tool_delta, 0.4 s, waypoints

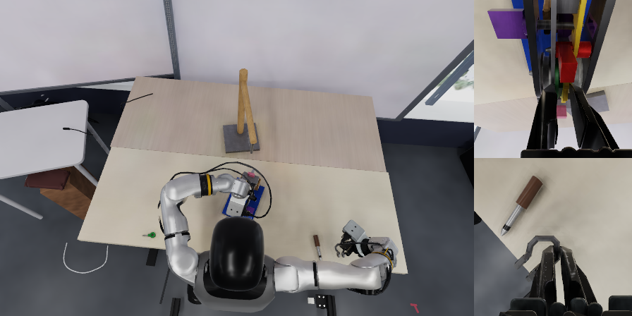R 397 989 202, -35 91 21, 74 14 66, 6. L 46 919 376, 13 94 33, -93 1 36, 13. Camera 1041, 2 87 49, 100 -2 0

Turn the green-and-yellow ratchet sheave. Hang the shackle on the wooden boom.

R512499499498503498494 L501500500500501501513
